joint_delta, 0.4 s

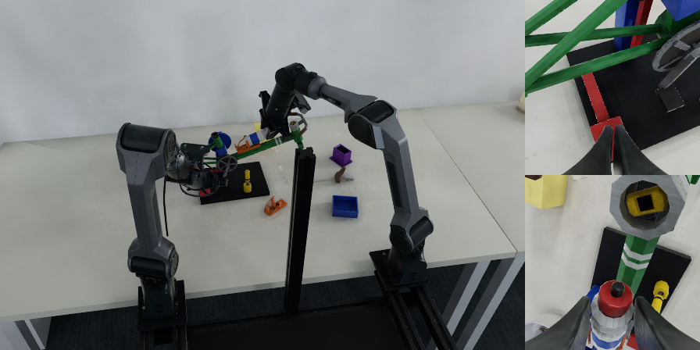R joints 33 117 -107 3 64 105, 409 -26 189, 29 20 -94, -91 -26 -33, 30. L joints -22 94 -32 0 -11 -1, 339 171 82, 63 -22 -74, -33 -94 0, 0. Camera -688 184 1000, 74 -13 -66, -16 -99 2

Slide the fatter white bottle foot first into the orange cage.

R514504510500471521470
